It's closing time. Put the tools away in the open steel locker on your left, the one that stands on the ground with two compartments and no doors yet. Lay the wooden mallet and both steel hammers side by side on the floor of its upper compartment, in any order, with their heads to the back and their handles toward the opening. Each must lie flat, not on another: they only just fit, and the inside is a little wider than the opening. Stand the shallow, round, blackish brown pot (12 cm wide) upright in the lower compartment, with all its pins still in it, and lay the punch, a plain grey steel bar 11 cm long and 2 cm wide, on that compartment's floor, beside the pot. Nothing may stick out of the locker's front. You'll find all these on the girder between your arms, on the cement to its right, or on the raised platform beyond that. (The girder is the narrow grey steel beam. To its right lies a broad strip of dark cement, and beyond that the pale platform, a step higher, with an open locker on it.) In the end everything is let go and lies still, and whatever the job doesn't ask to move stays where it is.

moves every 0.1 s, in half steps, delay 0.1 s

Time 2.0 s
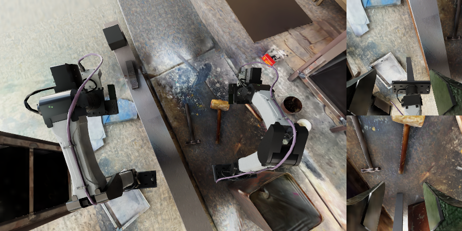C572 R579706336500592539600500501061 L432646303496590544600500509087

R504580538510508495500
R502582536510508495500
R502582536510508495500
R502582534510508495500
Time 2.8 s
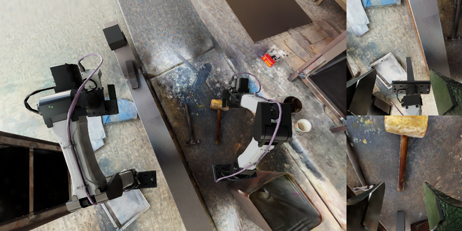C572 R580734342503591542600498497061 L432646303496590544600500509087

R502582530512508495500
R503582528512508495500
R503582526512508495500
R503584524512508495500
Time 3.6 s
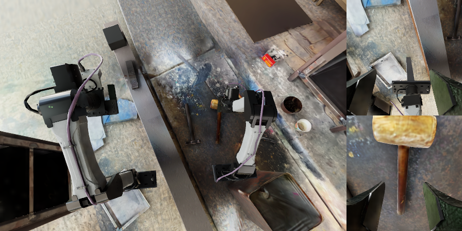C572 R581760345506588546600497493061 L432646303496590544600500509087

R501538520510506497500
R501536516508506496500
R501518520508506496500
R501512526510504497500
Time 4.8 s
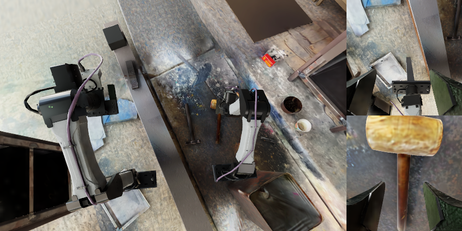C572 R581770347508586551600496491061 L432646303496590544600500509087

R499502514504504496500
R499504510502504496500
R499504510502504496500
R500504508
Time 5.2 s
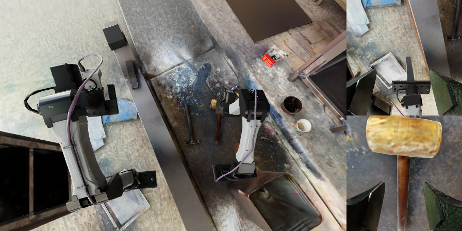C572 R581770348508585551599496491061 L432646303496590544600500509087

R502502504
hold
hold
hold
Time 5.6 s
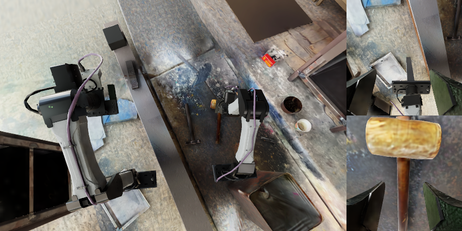C572 R581771349510585552599495489061 L432646303496590544600500509087

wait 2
R500520502
R502538502
R502558500500502500500
R502568498
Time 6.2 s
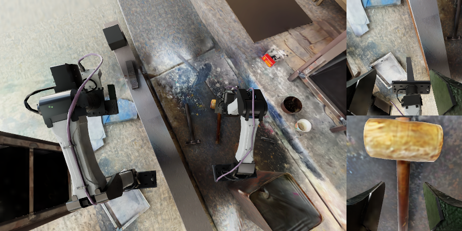C572 R581775349510585552599495489061 L432646303496590544600500509087

R504566502
R504558508
R503542510
R503532510
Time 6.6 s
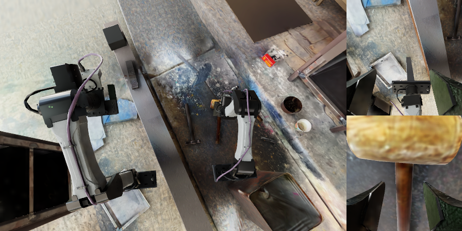C572 R581786348511586550599494489061 L432646303496590544600500509087

R503524510
R504522506
R504520502
R504514500
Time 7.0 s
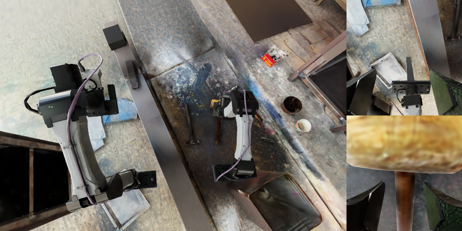C572 R581791350511585552599495489061 L432646303496590544600500509087

R504514498
R504514500
R504518500
R504518496
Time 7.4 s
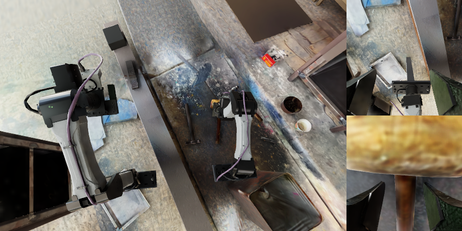C572 R581793350511585552599495489061 L432646303496590544600500509087

R502512496
R502506496
hold
hold
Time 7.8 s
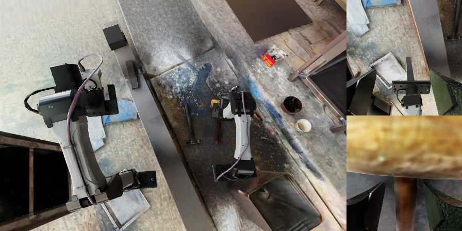C572 R581795350511585552599495489061 L432646303496590544600500509087

hold
R502500496
R502500498
R502500496
R502500496
R502500496
R502500496
hold
R500500498500502500460 L500500500500500500473
R500500496500502500460 L500500500500500500473
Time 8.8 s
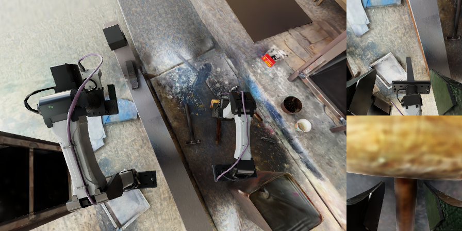C572 R581795350511585552599495488053 L432646303496590544600500509083

R500500496500502500460 L500500500500500500483
R498500498500500502477
R498502498500500502478
R496500498500500502478
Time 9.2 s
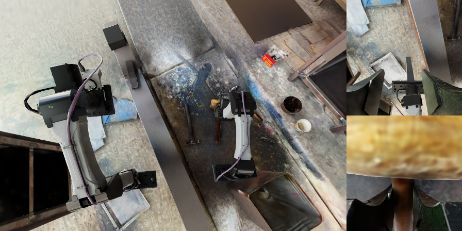C572 R582795350512585552599494487023 L432646303496590544600500509061

R496500498
R496502498
L514516507504508498500
L525530513508516496500
R498484500 L543548518514526493500
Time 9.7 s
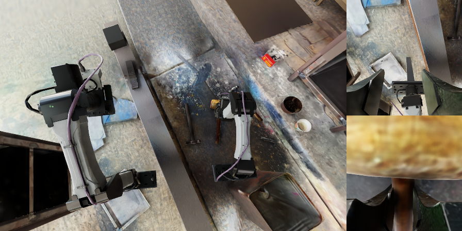C572 R582795350512584552599494487023 L432649303496590543600500508061

R498468500 L557544525524536491500
R494442500 L564540531535540490500
R490418503498500502490 L566538540539544490500
R479392519500504502490 L566538542539544490500
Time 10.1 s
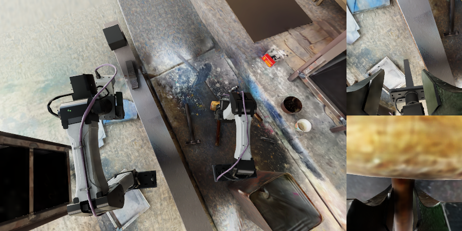C572 R581795344512587549599494487023 L439660304506589546600495496061

R466372546506508502490 L564536543537544490500
R470382575516506501490 L546514536532532492500
R480400581520504497490 L532496532526524495500
R479404563516508497490 L538500530528526493500
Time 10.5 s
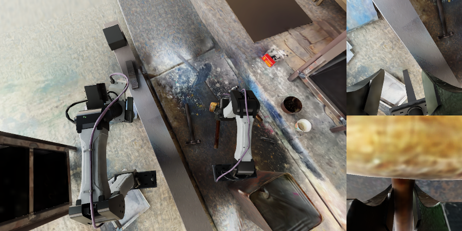C572 R577786341510590543599497484023 L446670307518584552598492480061

R470400538506514496490 L551520525530532492500
R470402536506512496490 L549524515524530491500
R460390544508514496490 L551524521528532491500
R456386544510516499490 L555520529532536492500
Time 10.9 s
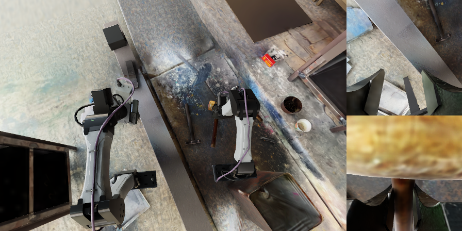C572 R572779340510591539598498480023 L451676309526579555595490470061

R468398538508516496490 L549516523530532494500
R462396530506518496490 L553518523530534492500
R459396524504520496490 L555518527534536492500
R467406524504518496490 L551512523532532492500
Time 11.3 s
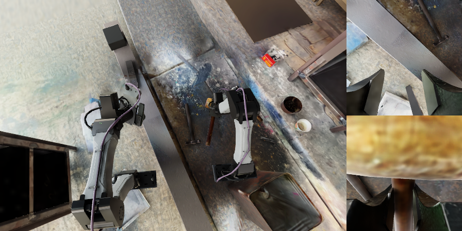C572 R565771340511593536596499473023 L457684311535574557590490458061

R459398526506518496490 L553516521532534492500
R454392528506520496490 L557518525537536490500
R464400530508518496490 L551512521532532492500
R454392534510518497490 L555518519533534490500
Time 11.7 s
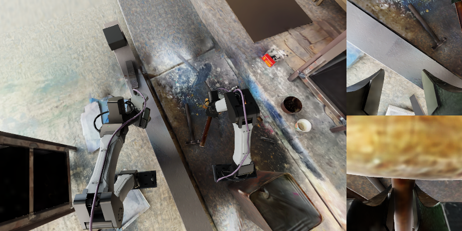C572 R558764336512595530594499466023 L463691312545568558584491446061

R450388535510520497490 L559520523535536490500
R460396534510518497490 L551522517528532491500
R452392532510518497490 L545518514524530491500
R449388523508520496490 L539506516524526491500
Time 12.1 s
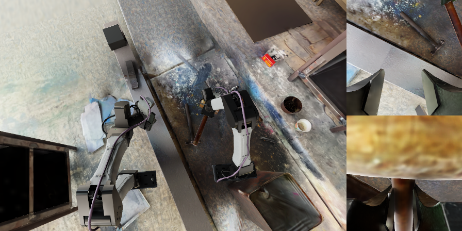C572 R550757335513596526591499459023 L469698313554561558576493436061

R459398524508518496490 L533500514522522493500
R449396519508520496490 L532502508518520495500
R443394517510522497490 L530502506516520495500
R453400518510518497490 L526502503512518495500
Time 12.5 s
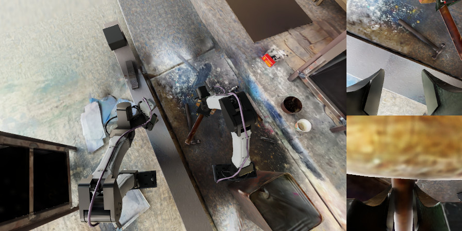C572 R542751333513596523587500451023 L472700314559556558572497431061

R443402515512520495490 L526506499512518495500
R435406513512524495490 L528508499512518495500
R425414516514530493490 L530512498512520495500
R417424516517532491490 L532514498512520495500
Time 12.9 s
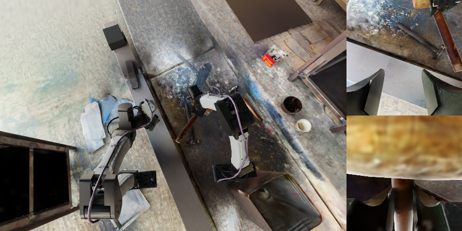C572 R532745332515597521582500442023 L474701315562553558569498428061

R419430518517534491490 L532512498514520495500
R429440518513536489490 L532508498514520495500
R463456512507528486490 L526502499512518495500
R481454509503526484490 L522498501512516497500
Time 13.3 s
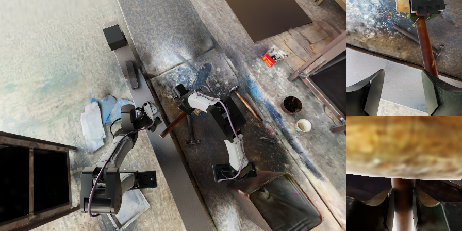C572 R515739334515596524573506432023 L476705314566551556565499424061

R494446506501522484490 L520498499510514497500
R491438510503518484490 L520500495508514496500
R485438511505514486490 L518504493506512496500
R490442505505510488490 L516502493506512496500
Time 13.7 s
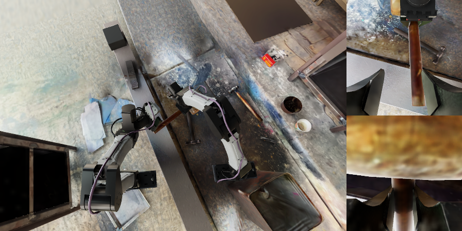C572 R511736335518596521564505423023 L477705315567549556563501423061

R498448502503506486490 L516500493506510496500
R506452498503504486490 L516498495506510496500
R506452500503502486490 L514498495504510496500
R502450502503502488490 L514498495504510498500
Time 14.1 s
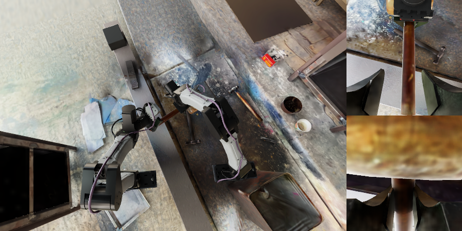C572 R508733335519596520560505420023 L478705315568548556563502422061

R500448504503502488490 L512500493502508498500
R500450504505500488490 L508500494502506498500
R506456500503498488490 L504500496
R508462498503496488490
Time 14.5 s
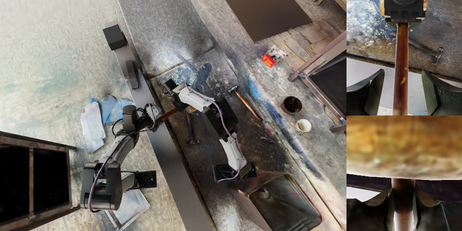C572 R506731336519596520558506419023 L479705314570547554560502420061

R510462499503496488490
R510462503503496488490
R510462503503496488490
R508462502503496488490
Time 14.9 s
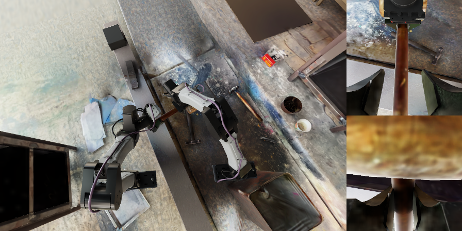C572 R506730335520596519558505418023 L480705314571546554559502420061

R510468503505496488490
R512478497503496490490
R514486493500498492490
R510488497
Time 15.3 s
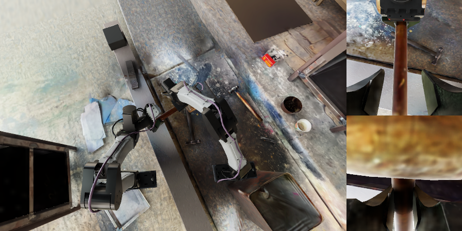C572 R507728336523595521559504419023 L480705314571546554559502420061

R506488500
R500488502
R498488504
R496488504
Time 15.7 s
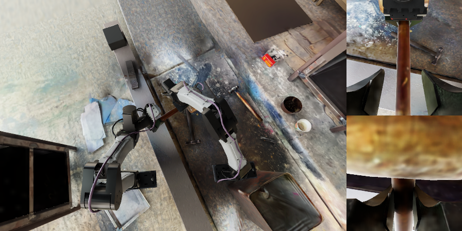C572 R508728335525595520559502419023 L480705314571546554559502420061

R496490504
R496490504
R496490504
R496490504
R498490504
R498494502
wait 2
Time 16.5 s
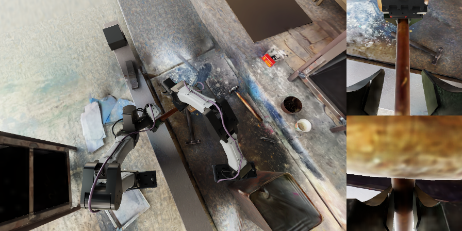C572 R508726336524595521559503419023 L480705314571546554559502420061

R500504500
R500504500
R500504500 L504516504
R500504500 L510534509
R500504500 L513550513
R500504500 L515546517502498502500
